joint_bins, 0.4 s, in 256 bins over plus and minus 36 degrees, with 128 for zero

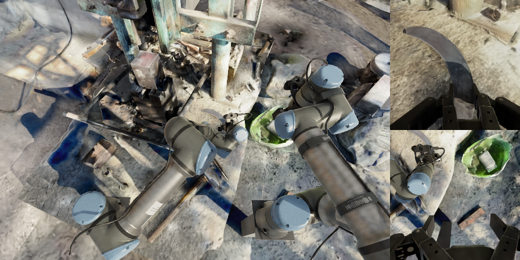R joints -74 -65 -123 -74 89 5, 363 -393 463, 14 3 -99, 19 -98 0, 88. L joints -135 -161 -74 -10 123 -50, 583 -201 32, 62 14 -77, 21 -98 0, 29. Camera -128 -26 1249, 48 1 -88, 2 -100 0

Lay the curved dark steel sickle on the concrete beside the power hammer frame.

128 128 128 128 128 128 255 128 122 131 130 128 127 164
